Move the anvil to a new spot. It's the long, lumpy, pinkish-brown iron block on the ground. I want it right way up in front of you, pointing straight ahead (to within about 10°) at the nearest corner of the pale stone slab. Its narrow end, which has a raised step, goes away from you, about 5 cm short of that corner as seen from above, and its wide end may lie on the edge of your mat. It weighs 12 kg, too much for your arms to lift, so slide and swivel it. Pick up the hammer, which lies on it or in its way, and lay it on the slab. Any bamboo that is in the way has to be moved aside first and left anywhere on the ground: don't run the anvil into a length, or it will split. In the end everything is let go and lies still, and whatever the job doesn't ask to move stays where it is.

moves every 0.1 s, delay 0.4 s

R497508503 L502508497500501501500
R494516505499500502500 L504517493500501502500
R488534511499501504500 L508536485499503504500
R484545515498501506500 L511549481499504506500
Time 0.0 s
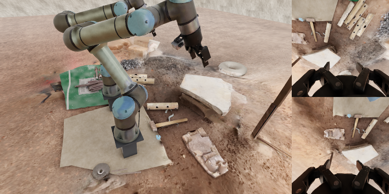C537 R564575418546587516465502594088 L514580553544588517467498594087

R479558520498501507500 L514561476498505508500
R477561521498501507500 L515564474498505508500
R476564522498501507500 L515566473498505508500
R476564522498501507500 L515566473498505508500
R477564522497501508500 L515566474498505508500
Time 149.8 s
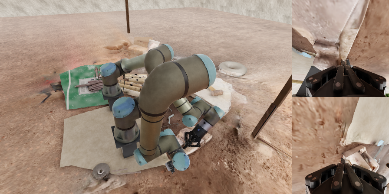C537 R555721383520582554452460578000 L560711393440573467557510419000

hold
hold
hold
R499504499 L498504500
R499508499501500501500 L496507501500501499500
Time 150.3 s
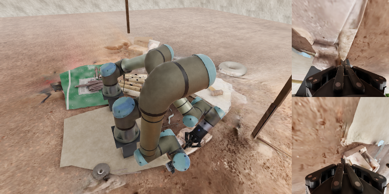C537 R555721383520582554452460578000 L561711392440573467557510419000

R498507500 L496506502
R499503502 L497502503
R498499504 L498498503
R499499504 L499497503
R498499504 L499497503
R499499503 L499498503
R498498504 L498497504
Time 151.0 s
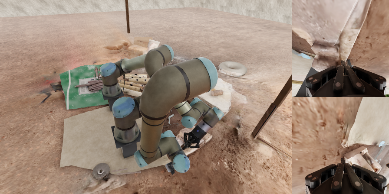C537 R554723382520581555453459578000 L559713393440573468557510418000

R497498505 L497497505
R496498506501501500500 L496497506500501500500
R500500500500500500500 L500500500500500500500
L500500500
R503501497
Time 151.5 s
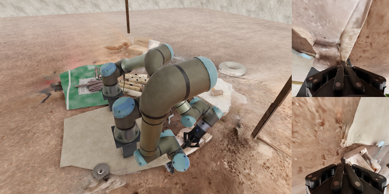C537 R554722383520582554453459578000 L559712393441574467557509418000

R503501497 L504502495
R503500496 L503502496
R501500498 L504501495
L501499498
R501500499 L501500498
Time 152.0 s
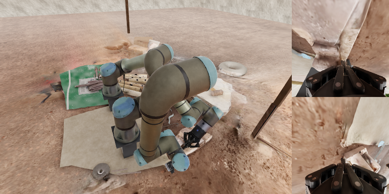C537 R554722383520582554453459578000 L559713393441574467557509418000

hold
hold
hold
hold
R499505502 L500499502
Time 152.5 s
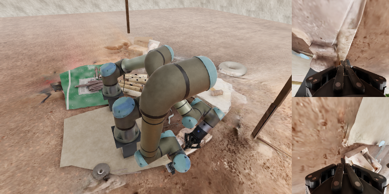C537 R555722382520582554453459578000 L560713391441574467557509418000

R498510504501500500500 L498499504
R497508505 L498498504
R497503504 L498496504
R498499503 L499496503
R499499503 L499497504
R499498504 L499497503
R498498504 L499498503
R497498505501501500500 L498497503
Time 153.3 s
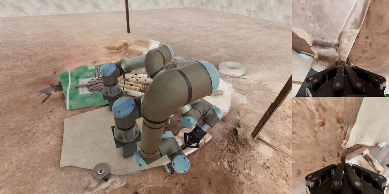C537 R554724383520581555453459578000 L559713392441574467557509418000

R496498506 L498497504
R495497507501502500500 L497497505500501501500
R494497508 L497497506
R494498508501503500500 L497498506500502500500
R495498507 L497498506
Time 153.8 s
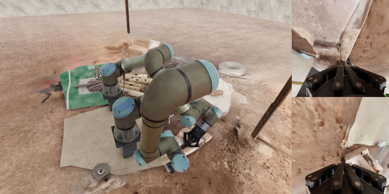C537 R554724383521581554453460578000 L559712393441574467557509418000

R495499508501503499500 L497498506499502500500
R496499508 L497498506
R496499508502502499500 L497498506499502500500
R495498508 L497499506
R495498507502502500500 L497499505
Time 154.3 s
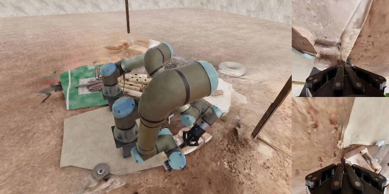C537 R553723385523581554455460580000 L558711395440573468555508417000

R496499506 L498499505500501500500
R497500505 L498499504
R498500505 L499499503
R498500504 L499500503
R498500504 L499500502
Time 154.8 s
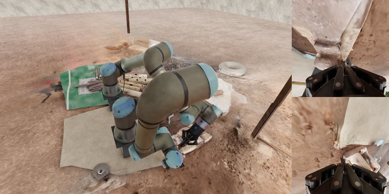C537 R551722387526580554457460581000 L557711396440573468553507416000

R498500504 L499500502
R498500504 L499500502
R498500504 L499500502
R498500504 L499500502
R498500504 L499500502
R498500504 L499500502
R498500504 L499500502
R498500504 L499500502
R498500504 L499500502
R499501500 L501500499
R501501496 L504500496
R500507496 L503505495
R500512497 L500509497
R498510501 L498508500
R498504502 L498503502
R498500503 L498500503
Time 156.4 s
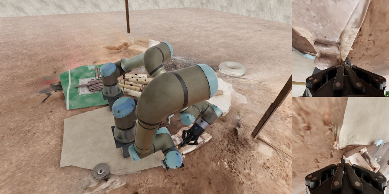C537 R551722386526580554457459581000 L557711396440573468553507415000

R498499503 L498499504
R498499504 L499497503
R498499504 L499497504
R497498505500501500500 L498498504
R496498506 L498498505500501500500
